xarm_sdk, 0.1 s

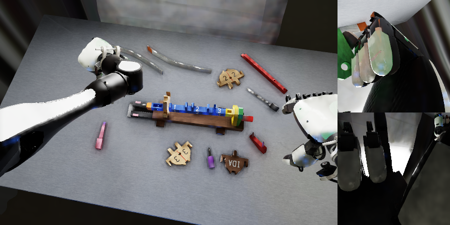R 386 -221 188, 12 51 -85, -98 -5 -17, 89, tips 35 133 69, 38 18 82, 24 77 -1, 40 74 -13, 55 71 -26. L 600 240 51, 59 -27 -76, 41 91 -1, 32, tips 20 -100 83, 22 -45 89, 15 -74 13, 32 -73 3, 49 -72 -7. Camera 152 16 750, 40 6 -92, 14 -99 0
right.set_servo_cartesian([386.1, -221.1, 188.2, -168.7, 29.7, -81.6])
right.set_gripper_position(792)
right.move_thumb(35.1, 133.3, 68.9)
right.move_index(38.0, 18.0, 82.2)
right.move_middle(23.8, 77.0, -0.6)
right.move_ring(39.6, 74.1, -13.4)
right.move_little(54.9, 71.2, -26.0)
left.set_servo_cartesian([599.5, 239.7, 51.4, -179.3, 40.6, 156.2])
left.set_gripper_position(293)
left.move_thumb(19.8, -100.4, 83.4)
left.move_index(22.0, -45.1, 88.6)
left.move_middle(15.5, -73.6, 13.5)
left.move_ring(32.0, -73.4, 2.7)
left.move_little(49.1, -72.4, -6.8)

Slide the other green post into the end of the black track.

right.set_servo_cartesian([386.1, -221.0, 188.3, -168.7, 29.8, -81.6])
right.set_gripper_position(834)
right.move_thumb(35.3, 132.6, 69.0)
right.move_index(38.2, 18.8, 82.1)
left.set_servo_cartesian([600.7, 241.4, 54.4, -180.0, 40.7, 156.4])
left.set_gripper_position(0)
left.move_ring(32.0, -73.4, 2.8)
